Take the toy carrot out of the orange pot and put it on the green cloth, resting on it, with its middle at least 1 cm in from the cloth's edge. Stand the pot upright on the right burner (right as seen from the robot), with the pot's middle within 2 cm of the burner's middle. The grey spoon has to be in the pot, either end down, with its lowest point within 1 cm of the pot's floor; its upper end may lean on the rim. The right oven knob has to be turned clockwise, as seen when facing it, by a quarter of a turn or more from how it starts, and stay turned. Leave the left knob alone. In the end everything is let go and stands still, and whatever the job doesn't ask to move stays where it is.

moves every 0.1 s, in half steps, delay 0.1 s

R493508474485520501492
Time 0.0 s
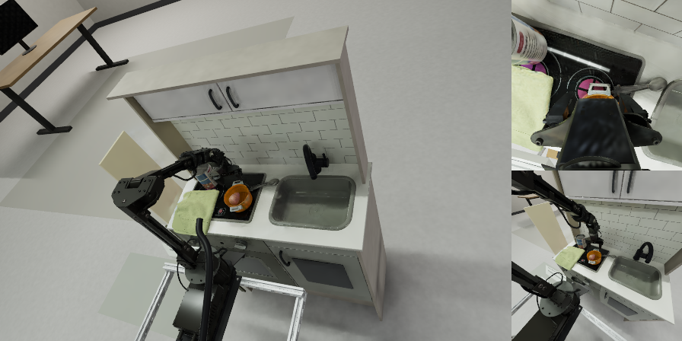C545 R411674406500598522400500501056

R489512453473544503492
R487518444467546504488
R490520449469544504492
R497514473481526502495
R501506494494508501500
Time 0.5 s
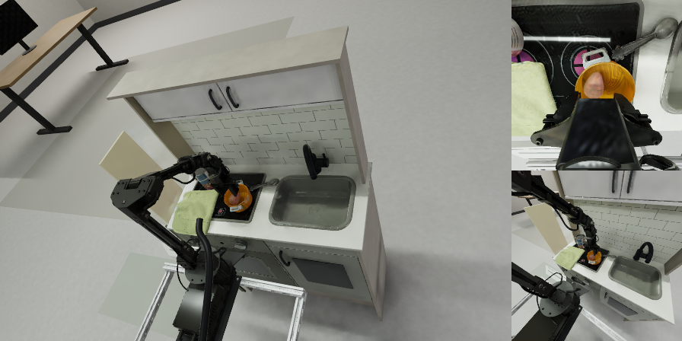C545 R408677395500600498406500535042

hold
R504500503
R503500505
R503498505
hold
hold
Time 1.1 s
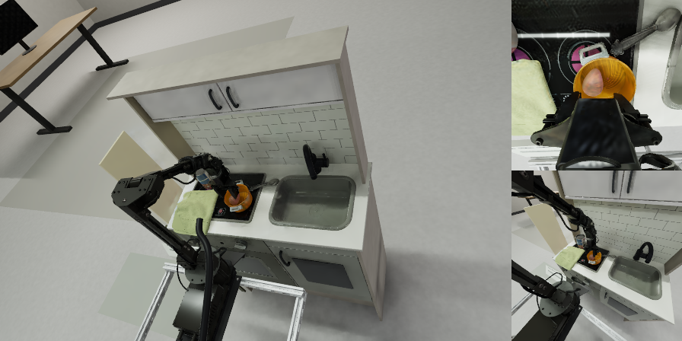C545 R408678394499600497407501536041

hold
R506516509507498505500
R513532517514496513500
R511542514513498509500
R506546501
R498536498
R499530496
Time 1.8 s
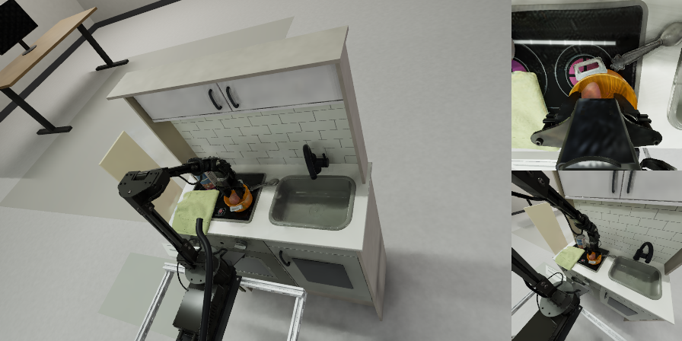C545 R411685397496600504406495533041

R498526491495502503475
R498506500500502502475
R500500502502500500485
R500500502502500500486
R500500502504500501486
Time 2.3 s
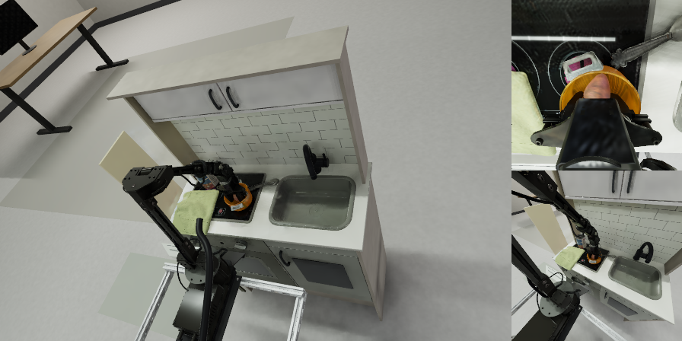C545 R410687396496600501406496533032

R503478507
R504456511504502499490
R505438507
R503428507507502497490
R501440504
R503454505
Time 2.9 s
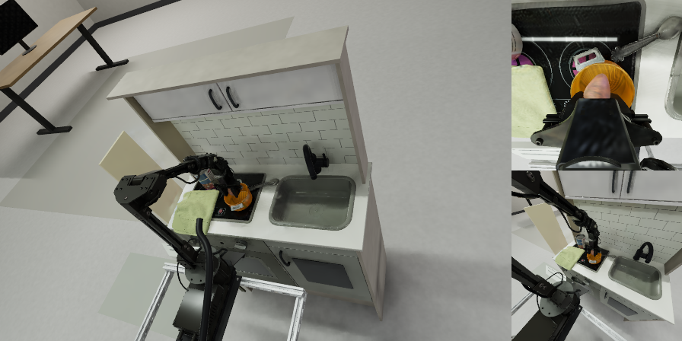C545 R410675396495600503406494535032

R503474505
R504486503
R504494503
R502494502
R502494502
R504494503
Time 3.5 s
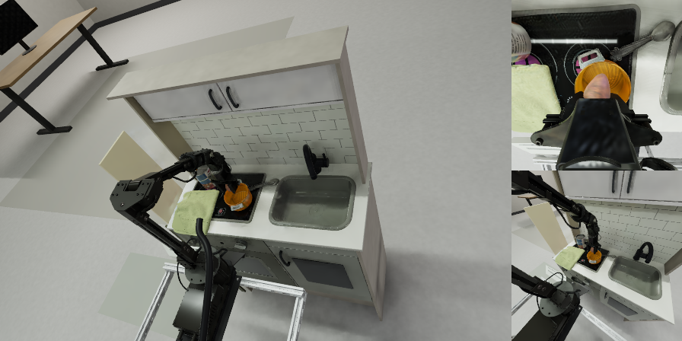C545 R410674397495600503406494535032

R502494502
hold
hold
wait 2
R475504501503508495490
R450508504510516490490
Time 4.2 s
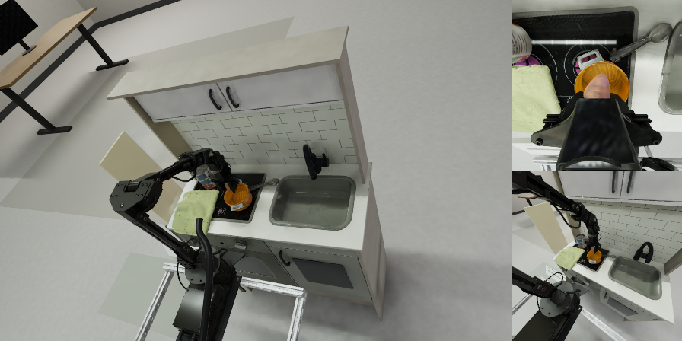C545 R410673397497600504408496540032

R424504512519522487490
R413504509519530485490
R407502514520530483490
R407504518519526485490
R412518513515526485490
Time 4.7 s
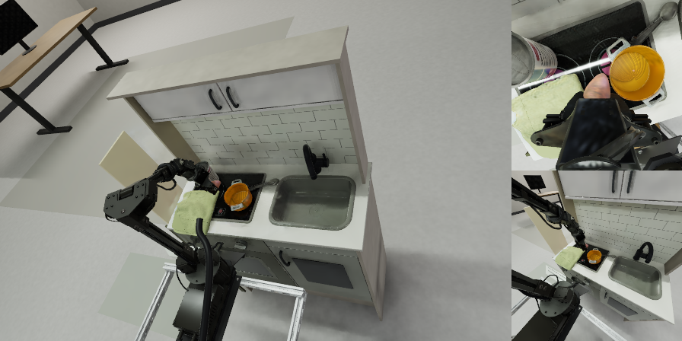C545 R391673401516597519424500566031

R415532508514528482490
R445554501506512489490
R475576491
R497564493
R502546488494500499490
